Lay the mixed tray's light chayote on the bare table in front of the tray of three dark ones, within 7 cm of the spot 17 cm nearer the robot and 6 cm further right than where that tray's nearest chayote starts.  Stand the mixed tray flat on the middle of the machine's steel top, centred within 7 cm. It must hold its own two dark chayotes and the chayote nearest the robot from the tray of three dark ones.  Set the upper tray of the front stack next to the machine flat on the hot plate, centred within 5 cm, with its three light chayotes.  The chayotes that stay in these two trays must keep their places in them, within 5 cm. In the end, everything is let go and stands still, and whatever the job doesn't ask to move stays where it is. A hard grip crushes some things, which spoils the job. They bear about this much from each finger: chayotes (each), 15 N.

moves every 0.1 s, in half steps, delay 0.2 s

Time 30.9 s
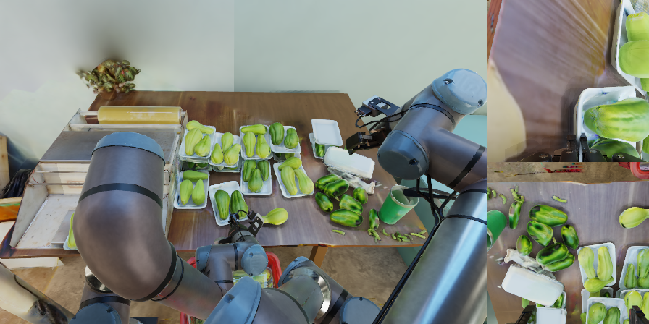C546 R589626376498588547400498499088 L496725378478562575483421559005

L502466492
L504448490506500501495
L505430489512500503495
L506420490515500502495
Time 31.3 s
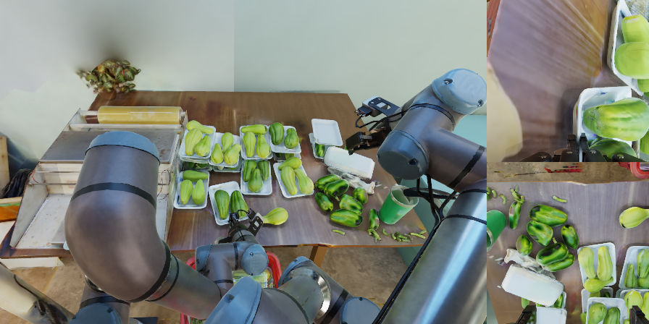C546 R589626376498588547400498499088 L496723377477561575483421559004

L506414490517500503495
L505434491513500501495
L506452494509500501495
L505472496
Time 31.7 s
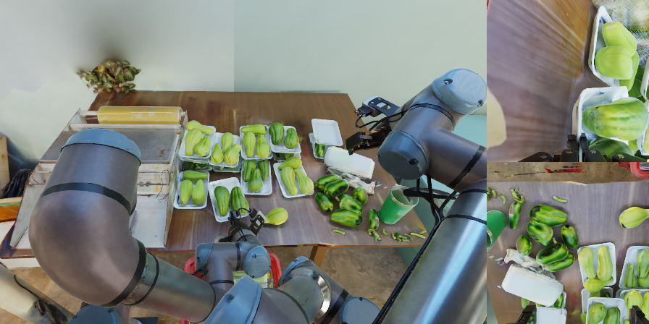C546 R589626376498588547400498499088 L496713376476556579484417554004

L504484498
L503490499
L503494499
L503496499
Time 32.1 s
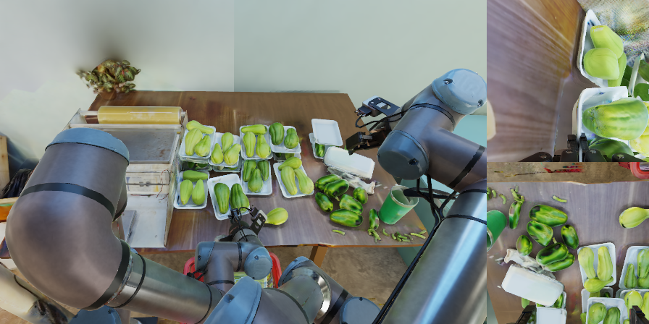C546 R589626376498588547400498499088 L496711376476555580484416553004

hold
hold
hold
hold
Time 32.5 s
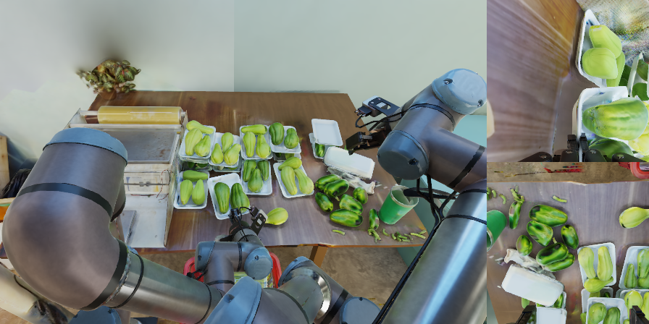C546 R589626376498588547400498499088 L497710376476555580484416552004

hold
L496476500
L492450498
L486404496
L480366495
L461334499
L443316505
L406328519500504500495
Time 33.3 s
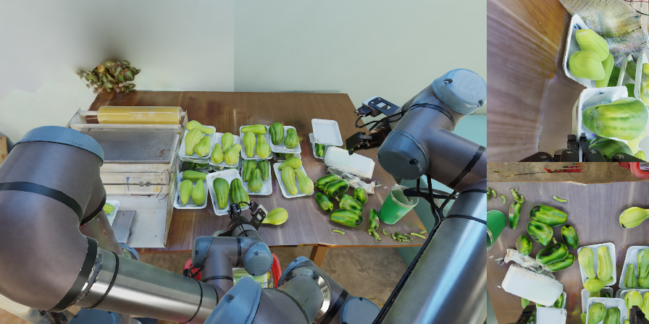C546 R589626376498588547400498499088 L495695375476555580484416552004

L372344536500506500495
L340386554500510500495
L315424567499512502495
L301458575499512502495
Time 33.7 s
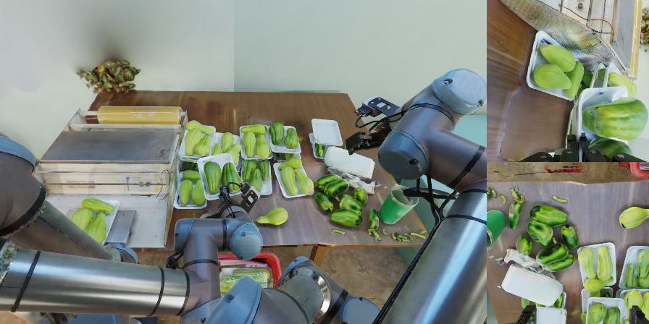C546 R589626376498588547400498499088 L482676379478555581485417553004

L294478579501512503495
L290490582502512501495
L288496581502514501495
L287498582502514501495
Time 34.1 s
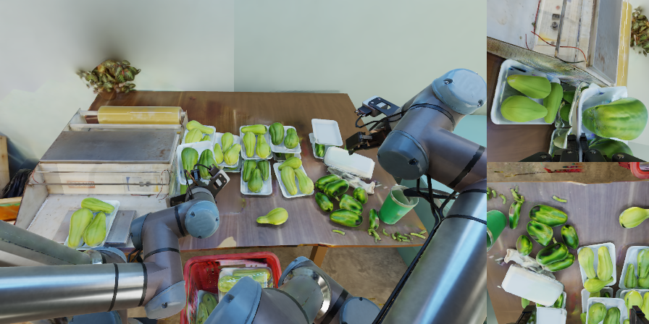C546 R589626376498588547400498499088 L458672389482556581488417554004

L287498582502514501495
L287498582502514501495
L287496582502514501495
L287496582503514502495
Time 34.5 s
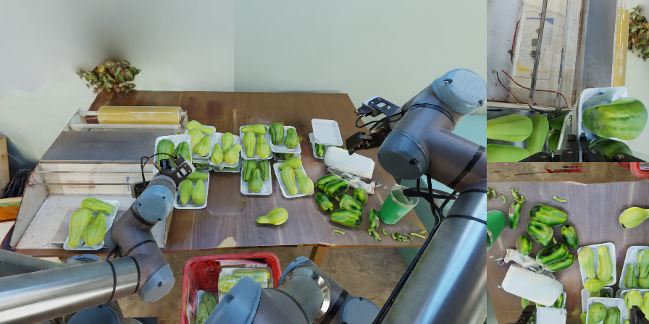C546 R589626376498588547400498499088 L436673398486556582490417555004

L288494585503514502495
L288494585503514502495
L288496585502514501495
L288498585502514501495
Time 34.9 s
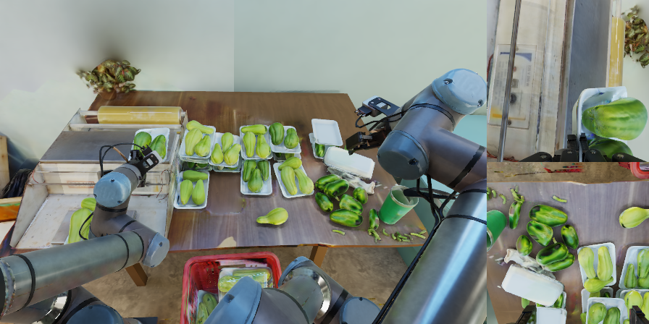C546 R589626376498588547400498499088 L408672409491556582494417556004

L287500582502514501495
L298514575502514501495
L313528568502512501495
L348554548500508500495
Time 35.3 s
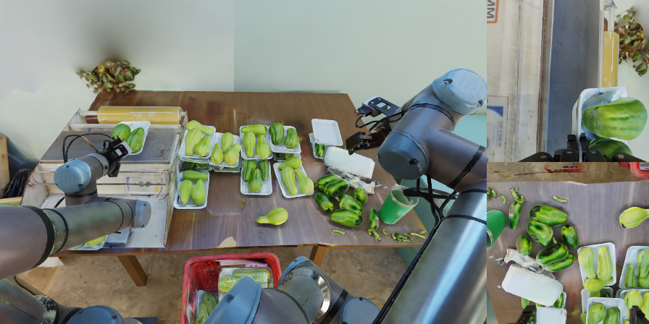C546 R589626376498588547400498499088 L387672419495556583497417556004

L381574530
L420576516
L448570508
L470558503
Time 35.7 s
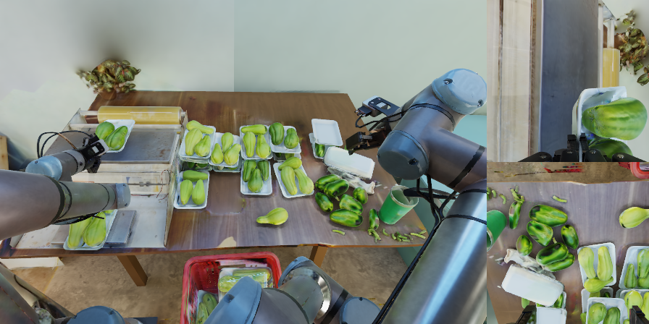C546 R589626376498588547400498499088 L369679424498556583499417556004

L483550501
L491534499
L496522500
L498514499
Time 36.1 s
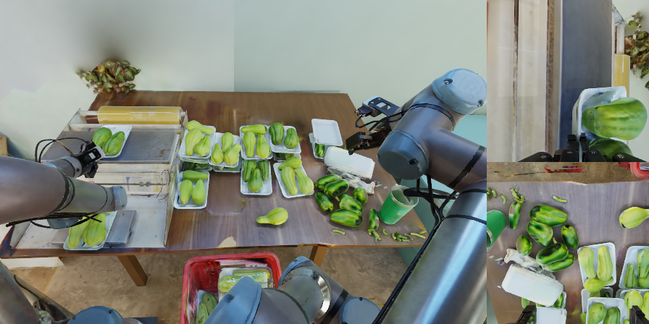C546 R589626376498588547400498499088 L366686425498556583499417556004

L499508497
L499506497
L501504498
hold
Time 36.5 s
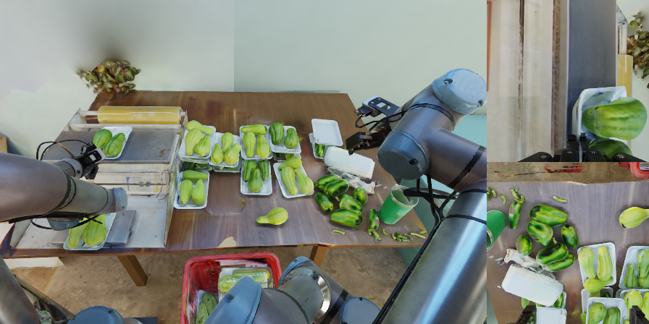C546 R589626376498588547400498499088 L366687425498555583499417555004

hold
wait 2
L500500500
L500498500500500500514
L500496500500500500508
